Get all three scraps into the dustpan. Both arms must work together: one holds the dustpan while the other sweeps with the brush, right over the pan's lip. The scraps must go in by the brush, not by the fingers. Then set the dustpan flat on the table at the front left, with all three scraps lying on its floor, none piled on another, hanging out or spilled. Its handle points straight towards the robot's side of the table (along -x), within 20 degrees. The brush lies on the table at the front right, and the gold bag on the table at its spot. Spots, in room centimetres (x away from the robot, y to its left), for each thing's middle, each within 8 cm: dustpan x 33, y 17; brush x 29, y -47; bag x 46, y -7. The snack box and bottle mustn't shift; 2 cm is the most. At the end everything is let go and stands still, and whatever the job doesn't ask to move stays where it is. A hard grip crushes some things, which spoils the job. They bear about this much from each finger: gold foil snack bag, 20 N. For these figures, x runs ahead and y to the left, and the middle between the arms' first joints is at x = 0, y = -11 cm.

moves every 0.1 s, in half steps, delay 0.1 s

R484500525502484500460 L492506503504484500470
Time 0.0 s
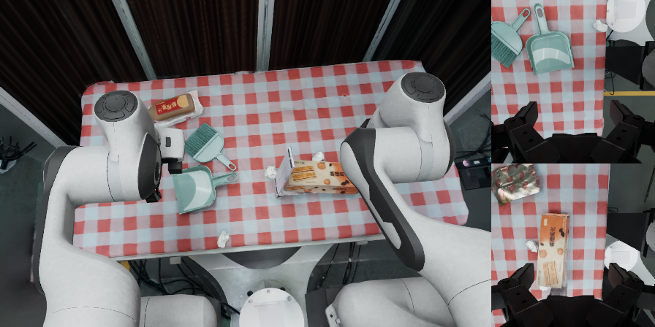C569 R567725331499600499508500400085e575639214 L443726323499600497506497400085e450639208

R468502550502468500460 L481514509508470501470
R468502550502470500460 L481514509508470501473
R459508565498464500474 L473522506506464500488
R456512577496458500488 L471526506504458500500
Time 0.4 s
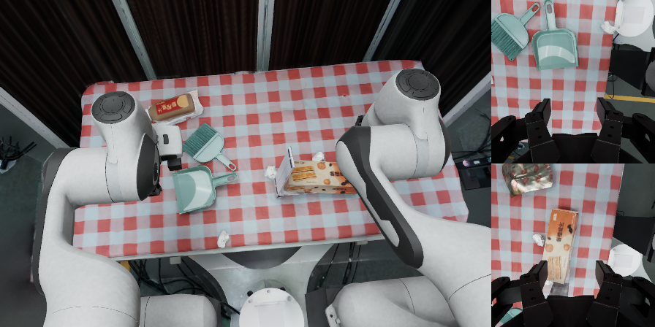C569 R564724336499600503519503402050e575638217 L442726325498600499517499401055e451639208

R465514566494464500500 L478522504502466500500
R463514573494460498500 L477526506500462500500
R458514579494456498500 L477528510500458498500
R467512566494464498500 L483526511500466498500
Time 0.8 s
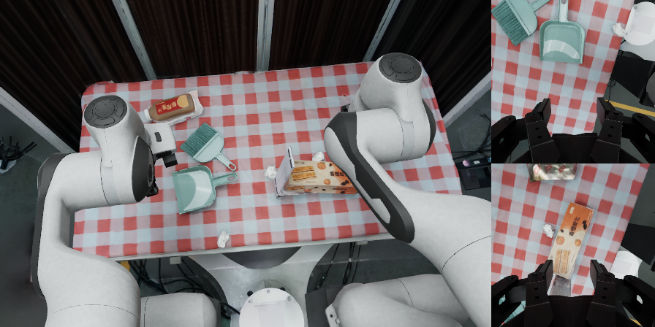C569 R558724344499600503537503407044e576634227 L438727325498600500534501406055e452639208

R463512571494462498500 L479530513498462498500
R460514577496456498500 L477534514498458498500
R471512564496464498500 L483530513498464498500
R465514570496462498500 L481532515498462498500
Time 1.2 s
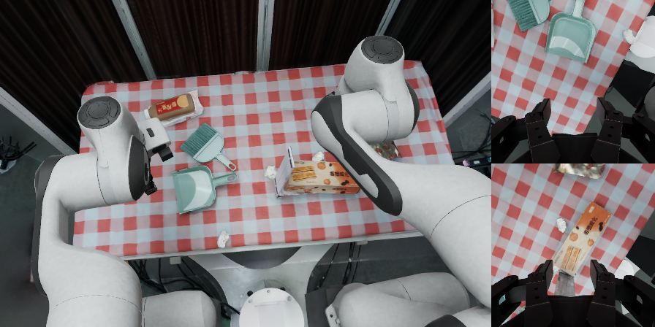C569 R552724353499600502554502416044e575632237 L434730326498600501551502414055e454638211

R459516573496456498500 L479534514498456498500
R446520576498448498500 L475536516500450498500
R438524578498444498500 L473538516500446498500
R431532571496444498500 L475538516498446496500
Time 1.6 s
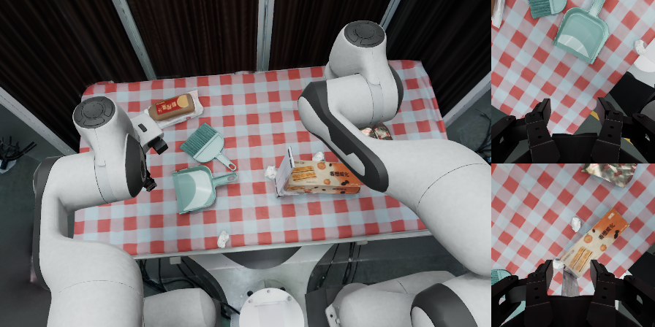C569 R545725361498600502571503430044e573631247 L431732328498600501568502427055e456636214

R427536565496444496500 L477540514498444496500
R422538556498444496500 L481540515498444496500
R418540550498444496500 L483540515500444498500
R415544538498444496500 L487540515500446498500
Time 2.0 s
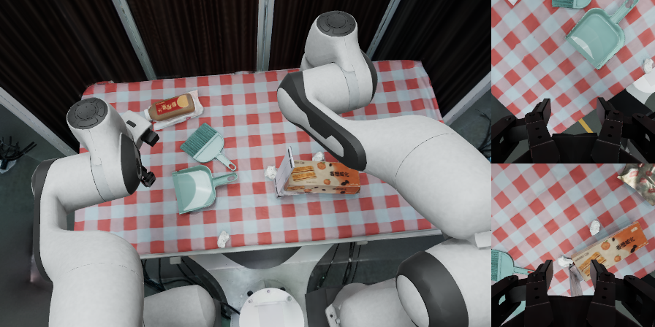C569 R534729369498600501588502452044e570631258 L427736329499600500585501448055e457635219

R412546530500444496500 L489540513500446498500
R436538523500458496500 L493534510500460498500
R437540517500460496500 L495534508498462498500
R435540513500458496500 L495534508500460498500
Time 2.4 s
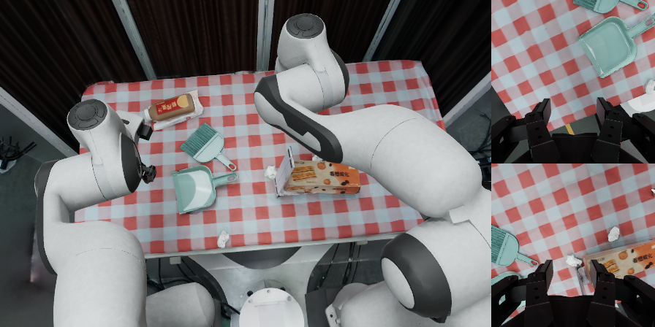C569 R521734372498600501597502475044e566633266 L426740331498600501595502469055e458634223

R445536512500462496500 L498530506500464498500
R437540507500460496500 L498532506500462498500
R429546505502458496500 L500534506500460496500
R437544505502462496500 L500532506500464498500
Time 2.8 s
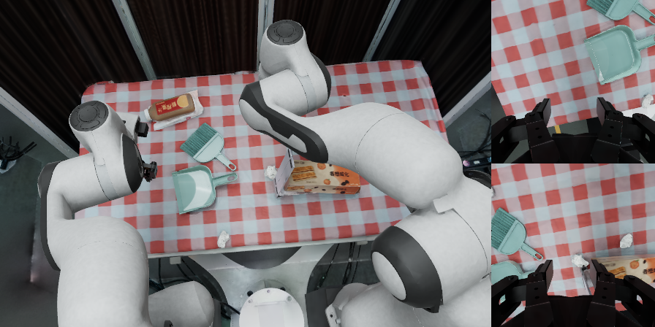C569 R512738371498600501600502493044e563634269 L425742331498600501599502487055e459633225

R432550503502460496500 L502536506500462498500
R428554503502458496500 L502536506500458498500
R437548505500462496500 L502534504500464498500
R434554503500460496500 L502536504500462498500
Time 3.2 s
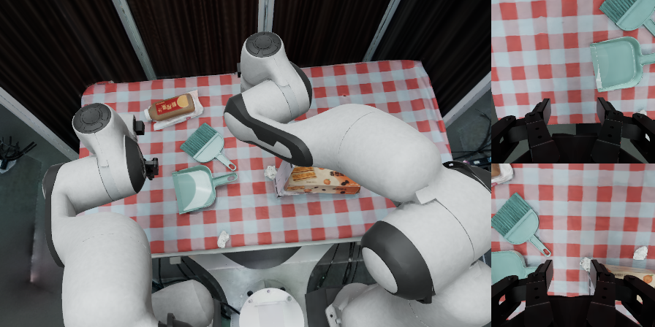C569 R502743370498600502599502512044e560635273 L426745332498600501600502506055e459633227

R432560503502458498500 L502536504500460498500
R441556506502462498500 L502534504500464498500
R440566504502460498500 L504534504500462498500
R440572502502458496500 L504536504500460496500
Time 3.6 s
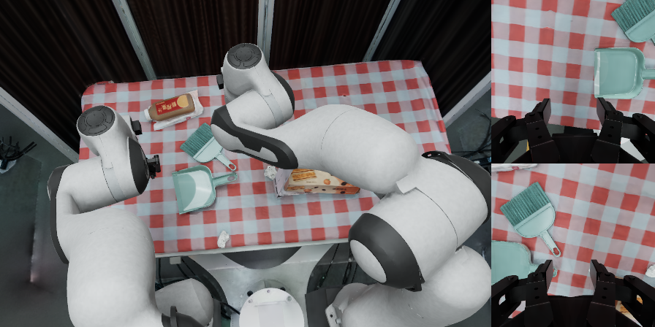C569 R492750368497600502595502530044e556638278 L426748332498600501597502523055e460633229

R446568502502462498500 L502534504500464496500
R450578500502462498500 L502534504500464498500
R454586499502462498500 L502536504500462498500
R460586501502464498500 L502534504500462498500
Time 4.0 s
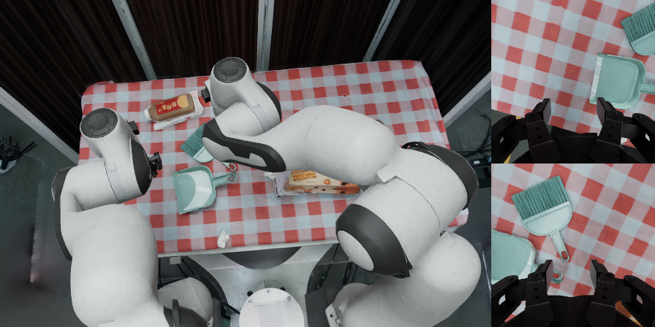C569 R484759366496600503588502547044e552641283 L427751333498600501592501540055e460632232

R466594498502464498500 L504536504500462498500
R472596498502466500500 L502536504500462498500
R478592498502470500500 L502534504500464498500
R486570499502478500500 L502528502500472498500
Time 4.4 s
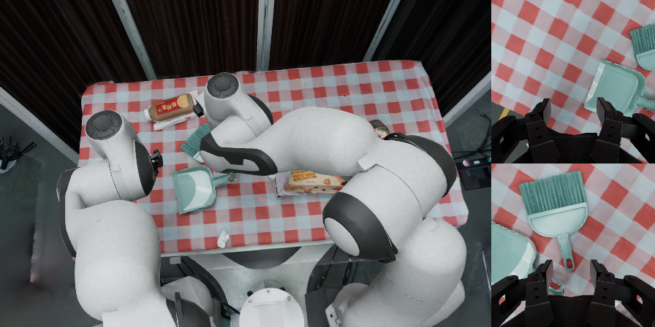C569 R480771365496600503580501560044e548645288 L427753333497600501583502556055e461632234

R490562497500480500500 L502526502500476496500
R492552497502482500500 L502524502500478496500
R492546497502482500500 L500524502500480498500
R492544495502484500500 L500524502500482498500
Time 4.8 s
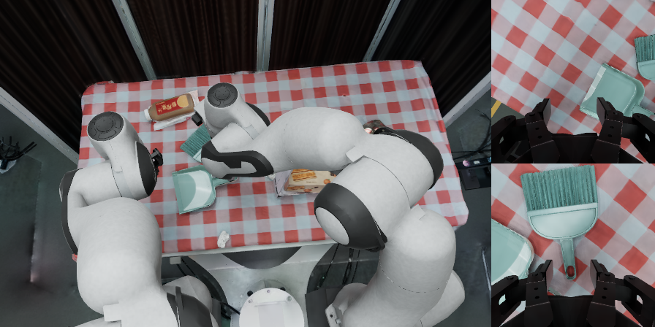C569 R478779365495600503574502567044e546648292 L427755333498600501576501565055e461632235

R494542496500486498500 L502524502500484498500
R494538496500488498500 L502522502500486498500
R494536496500488500500 L502522502500488498500
R494534498502490500500 L500520502500488498500
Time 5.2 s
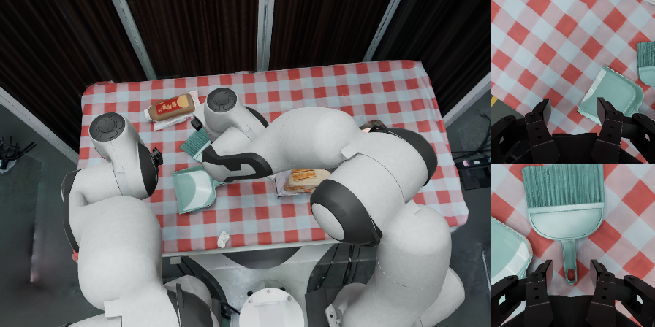C569 R478783364495600503571501570044e545650294 L428756333497600501572501569055e461632236

R494534498502490500500 L500520502498488498500
R496532498500490500500 L500520500498490498500
R496526496500492500500 L500518502500492498500
R498520498500492500500 L500516502500494498500
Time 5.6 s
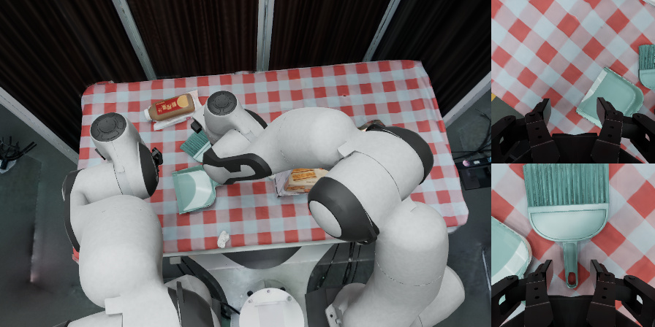C569 R477785364494600504570501572044e545651295 L428757333497600501570501572055e461632237

R498516498500494500500 L500516502500494498500
R498514500 L500514500
R498514500 L502512500
R498514500 L502506500
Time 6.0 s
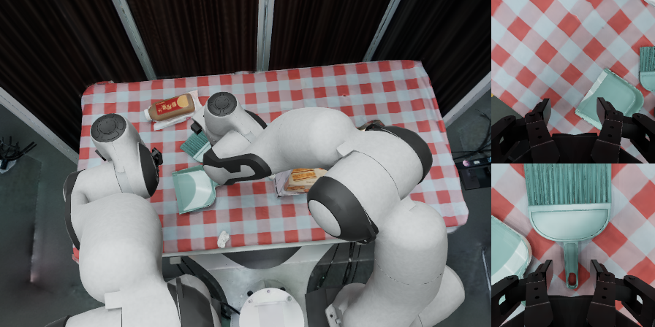C569 R477786364494600503569501573044e544651296 L428758334498600501568501573055e460632238

R498512500
R500506502
hold
R500498504 L500496500
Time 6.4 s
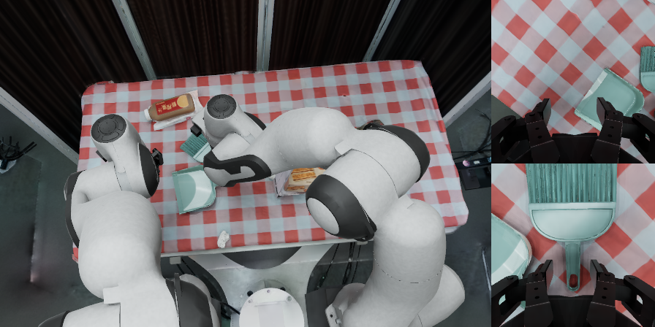C569 R477788363494600503567501574044e544652297 L428759334498600500567501574055e460632240

R500496504
R498496502
hold
hold
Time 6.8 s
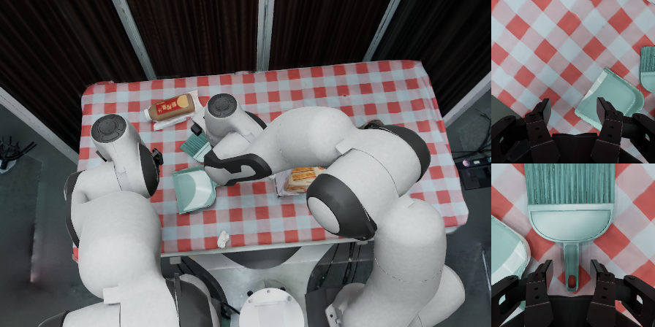C569 R477788364494600503567501574044e544652297 L428759334498600500567501574055e460632240

hold
hold
hold
hold
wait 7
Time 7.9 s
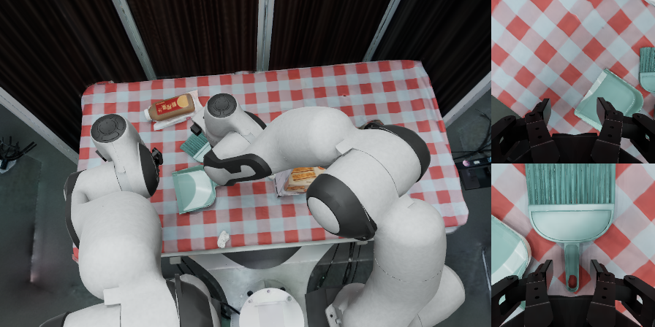C569 R477788364494600503567502574044e544652297 L428759334498600501567501574055e460632239

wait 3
R498512502
R496524504502498498500
R494532506
R494530506
R493530508
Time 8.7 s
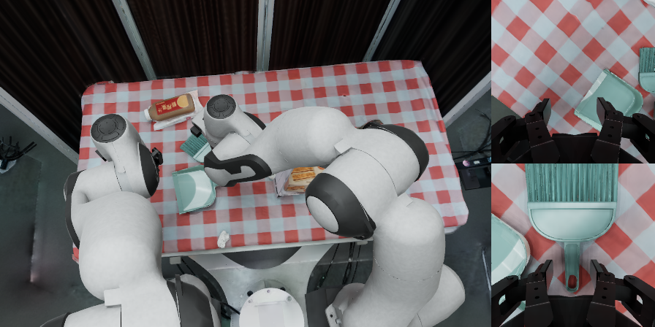C569 R477789363495600503566501575044e544653298 L428759334498600501567501574055e460632239

R493528510
R495526512
R495528512
R493528510
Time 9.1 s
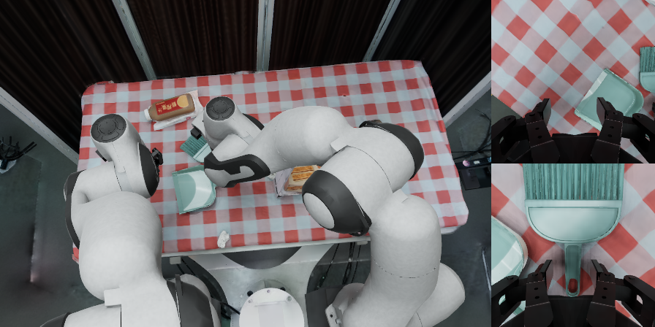C569 R477792363496600502566501575044e543655299 L428759334498600501567501574055e460632239

R493526510
R493520510
R493514510
R493510510
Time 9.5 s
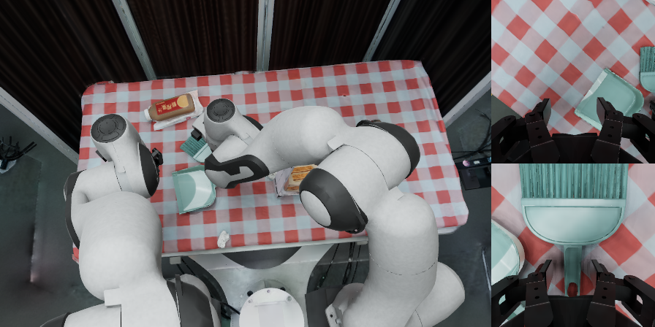C569 R477795363496600502566501575044e542656300 L428759334498600501567501574055e460632239

R495506510
R496506506
R498506504
R498504502
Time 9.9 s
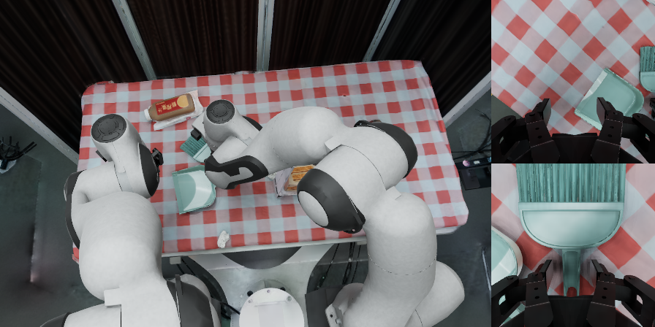C569 R476796364495600504567500575044e542657301 L428759334498600500568501574055e460632239

hold
hold
hold
hold
R502498498498500500460
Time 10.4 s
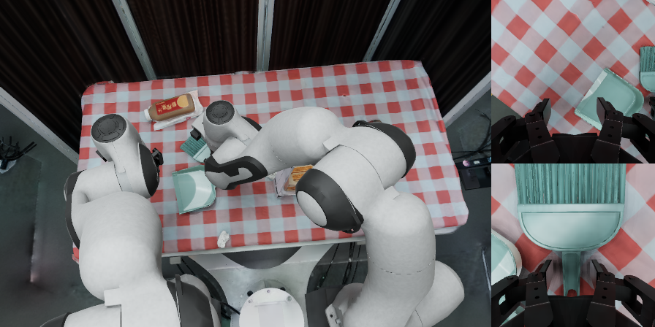C569 R476796365495600504567500574044e541657301 L428759334498600500568501574055e460632239

R502498498498500500460
R502498498498500500460
R502498498498500500471
R502500498498500500479
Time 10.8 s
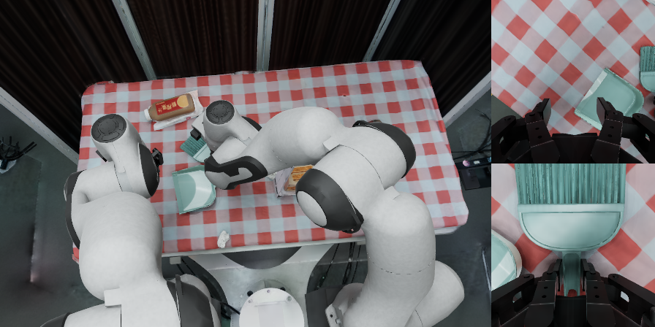C569 R476796365495600504567500574021e541657301 L428759334498600501568501574055e460632239

R502500498498500500479
R502500498498500500479
hold
hold
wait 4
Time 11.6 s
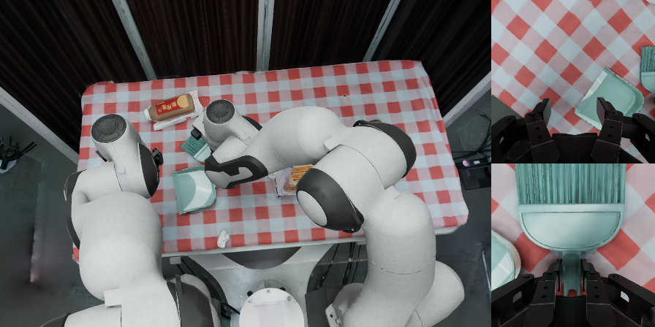C569 R476796365495600504567500574021e541657301 L428759333498600501568501574055e460632239

hold
hold
hold
R502470498498502498490 L506502502500494498500
R504440498496504498490 L512502503500486498500
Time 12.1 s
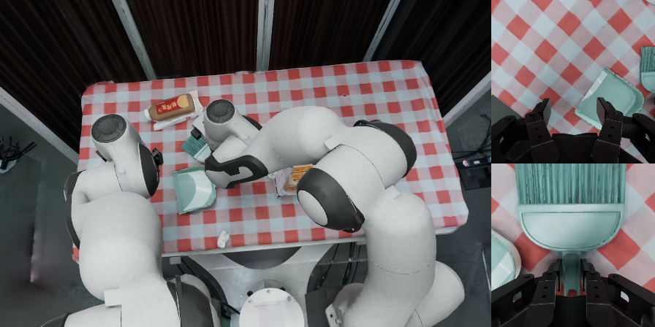C569 R477796365495600504567501574021e542657301 L428759333498600501567501574055e460632239

R506414498494508496490 L516504505500480498500
R516404501489518489490 L524506506500474500500
R526404502483528485490 L529510508498470500500
R532418502477536480490 L531512510498468500500
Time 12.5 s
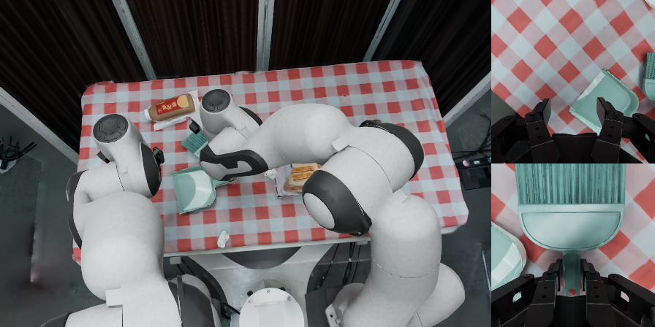C569 R478788365500600498570501571021e543654299 L430759334499600501559500580055e461632239

R532432504475540480490 L531516510498468500500
R530446506473542480490 L529518512500468498500
R527454510473542482490 L529520514500468498500
R527462514473542482490 L527524514500470498500
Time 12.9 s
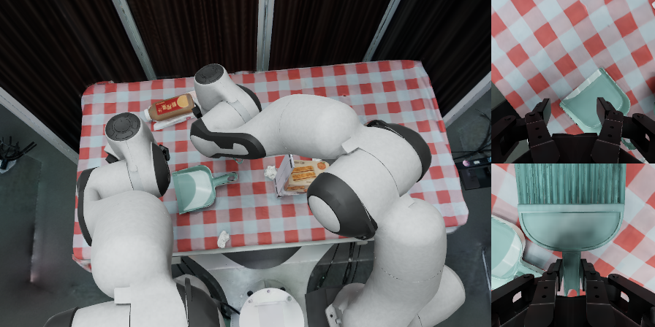C569 R484777364510598483581501558021e545653298 L435760334498600500545501589055e462632239

R525468516471544484490 L527526516498470498500
R523472518469544486490 L533528518498472498500
R521474520469544486490 L541532521498472496500
R519474519469544488490 L546534523498472496500
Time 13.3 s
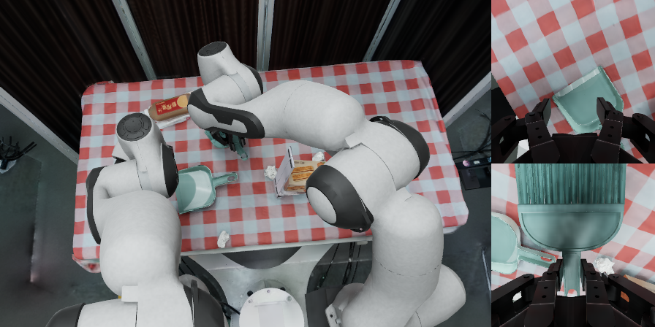C569 R490770364514593465591502541021e545656301 L440761335498600500532501595055e463632240

R519474519467544488490 L550536524498474494500
R517474519467544490490 L552536526498474494500
R517474519467544492490 L554536528498476494500
R516476521467544492490 L556536528498476494500
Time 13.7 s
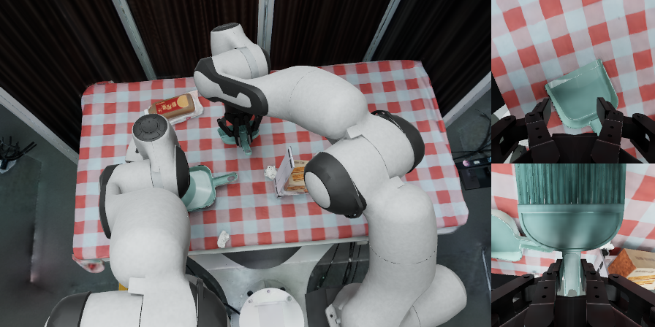C569 R495766365510583446597502522021e547662308 L446764335497600500519501598055e463632242

R519478519466542494490 L558536530499478492500
R519480519466542496490 L558534532499478492500
R517480519466542496490 L558534532499480492500
R517482519466542498490 L560534534499480492500
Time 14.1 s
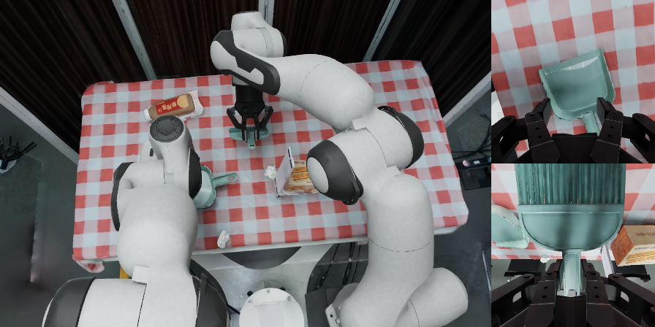C569 R499761366500571430600503502021e550669314 L454767336497600500507500600055e463632245

R517482519464542497490 L560536534499482492500
R517484519464542499490 L558536534499484492500
R519486519464542501490 L558538534498486494500
R519488519466542503490 L558538534498486494500
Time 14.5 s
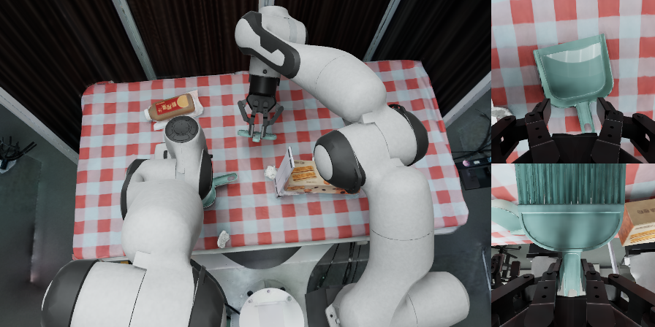C569 R504758367483556419598503482021e555675320 L462771338498600500497500600055e461632249

R519490517466542503490 L560538532499488492500
R519490515466540505490 L564538533499488492500
R519490515466540505490 L564536533497490490500
R519494513465540507490 L560536534497490490500
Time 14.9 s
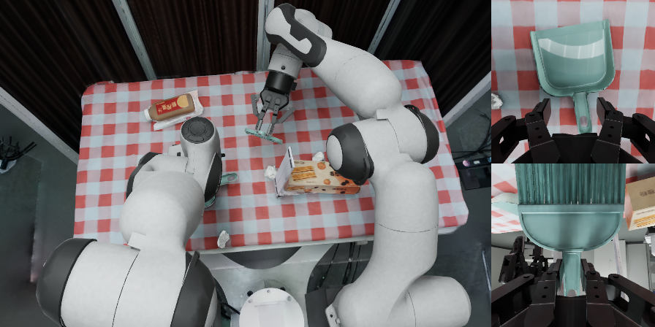C569 R508756369464539415593504462021e563680324 L469774339497600501490499599055e458632255

R519496511465540509490 L558536534497492490500
R520506507465540511490 L550538534499494490500
R520516503465540513490 L546540531499494488500
R512526501471530508490 L538536527499496488500
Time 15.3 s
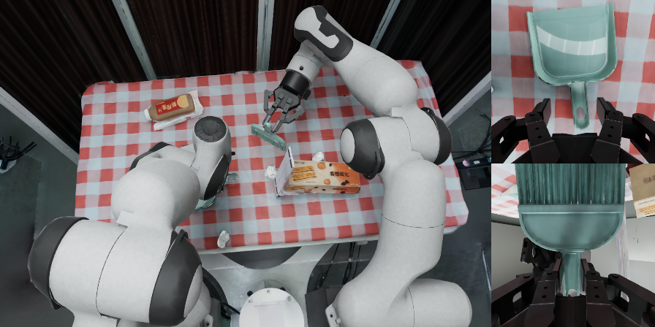C569 R513756371445522419583505445021e571684326 L475778341497600500485499599055e454633262

R502532496480518503490 L530532522499498492500
R490530495488510497490 L525528518498500494500
R482524497492506495490 L521524518
R480520499494504496490 L519522517
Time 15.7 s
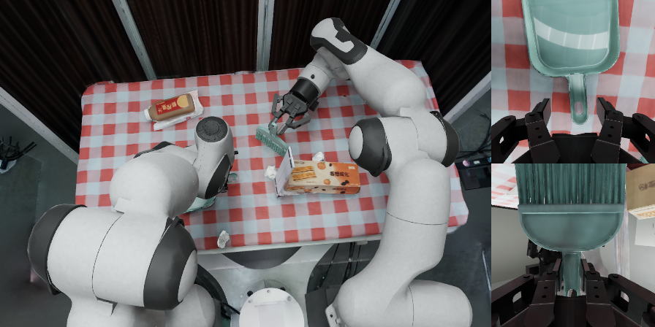C569 R516760371437511423578503437021e575687327 L478780342500600500484500599055e452634266

R482520501496504494490 L515522519
R486524503496504494490 L515524519
R486528505498506494490 L515526519
R485524507498506494490 L515524519
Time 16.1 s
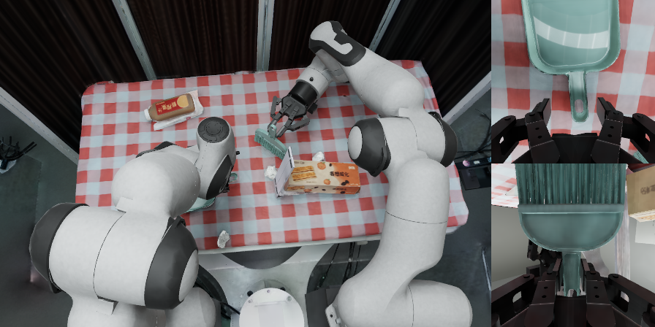C569 R516762370437510423578503437021e575688327 L478780342500600501484499599055e453635267

R485520507498504494490 L515524517
R487514507498504494490 L513522517
R487510507500504494490 L511522517
R487510507500504494490 L511522517
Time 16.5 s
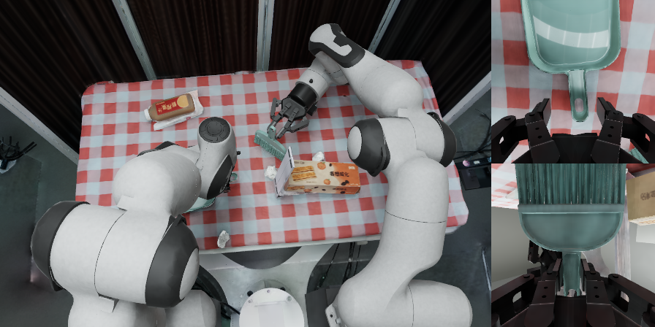C569 R516763370437510423577502437021e575689328 L479781342500600501484499599055e453635268

R487510507500504494490 L509520515
R490508505500502494490 L507520509
R492506503 L504514504
R494504502 L500508500
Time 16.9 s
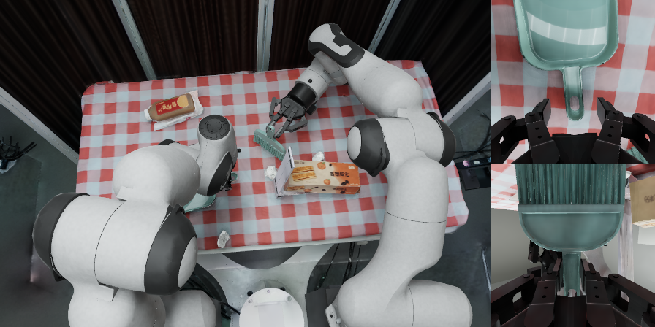C569 R515764371436511424577502436021e575689328 L480783344502600500484500599055e452636271

L498500500
L496494498
R504500500 L496490498
R504500502 L496490498
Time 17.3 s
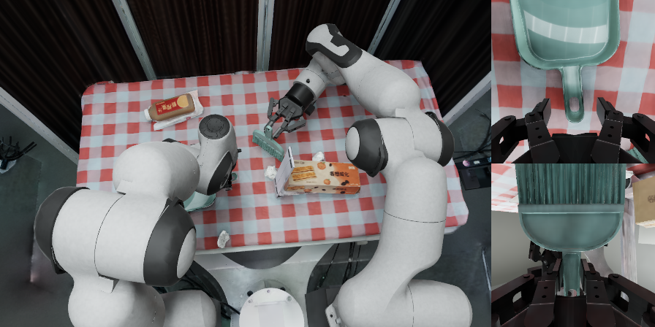C569 R514765371436511424577500436021e574689328 L481785345503600499485501599055e451637274

L496490498
L496492498
L496492498
L496492498
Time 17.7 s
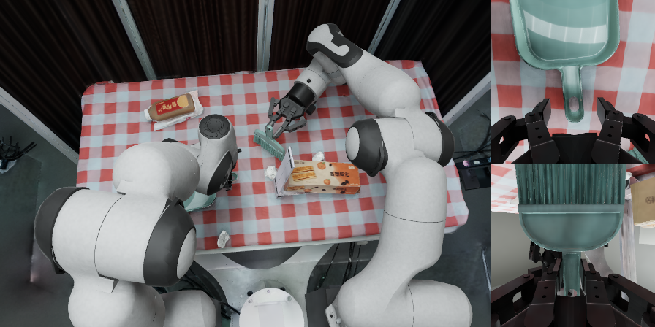C569 R514765371436512424576500435021e574689328 L480784345503600499485501599055e451637273

L496494496
L496496494
L497498492
L499500492
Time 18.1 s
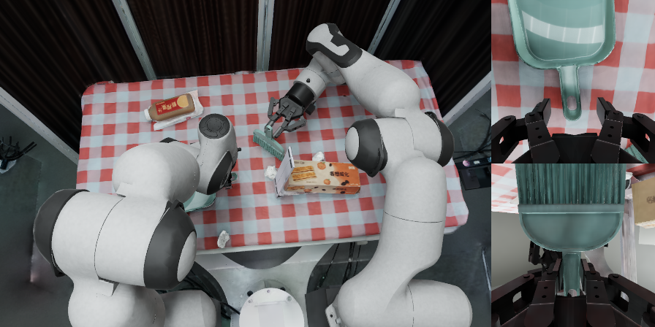C569 R514765371436512424577500436021e574689328 L480783345502600500485500599055e452636272

L498502494
L500502496
hold
hold
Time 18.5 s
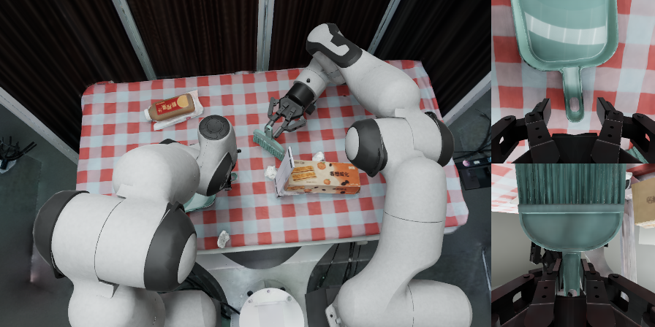C569 R514765371436512424577500436021e574689328 L480784344502600500485500599055e452636272

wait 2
L502514500498494500500
L502526502498494502500
L504534502498492502500
L508532503498494500500
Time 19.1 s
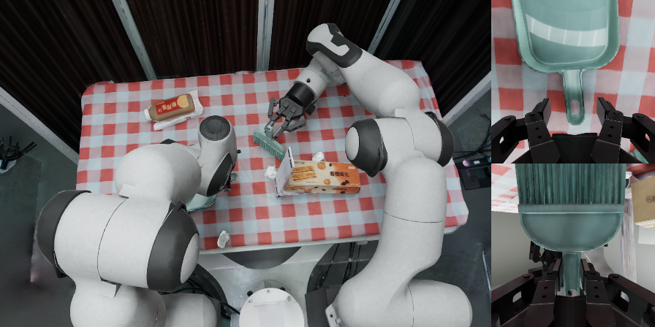C569 R514765371436512424577500436021e574689328 L479784344500600500485500599055e453636272

L510536505498494496500
L508540507498494496500
L503542510500494496500
L503546510500496496500
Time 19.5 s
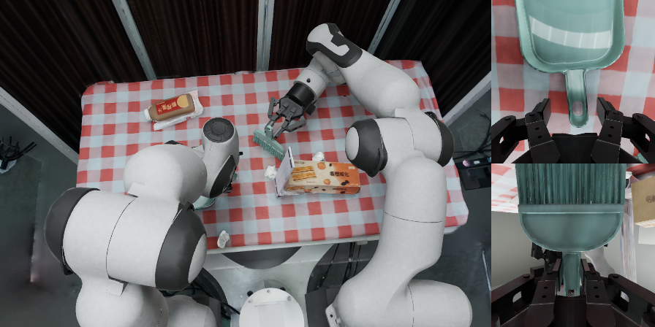C569 R514765371436512424577500436021e574689328 L480786343499600499484501599055e455637273

L505546510500496496500
L505544508498496496500e529522540
L505538510498496496500e528520534
L505530512
